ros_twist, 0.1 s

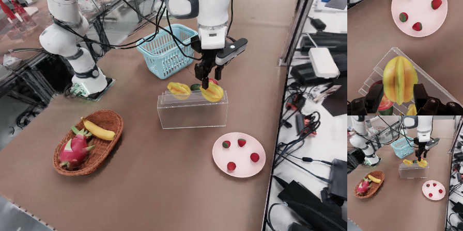R 713 -29 235, -1 0 -100, -45 -89 0, 48. Camera 881 -603 739, -36 56 -75, 91 40 -13

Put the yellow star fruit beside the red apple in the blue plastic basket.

twist: {linear: {x: -0.007, y: 0.012, z: -0.051}, angular: {x: 0.03, y: 0.02, z: -0.02}}
gripper: {position: 0.034}
